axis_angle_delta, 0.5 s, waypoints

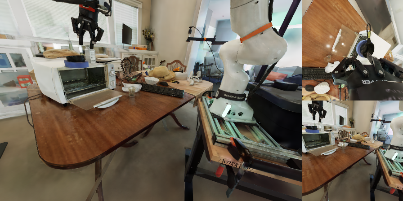R 743 190 309, 24 9 -97, 94 23 26, 49. Camera 263 657 310, 24 -87 -43, -95 -30 7

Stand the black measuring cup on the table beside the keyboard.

position: 1.7 0.4 -0.1; rotation: -0.64 0.14 -0.75 3.2; gripper: 4.9
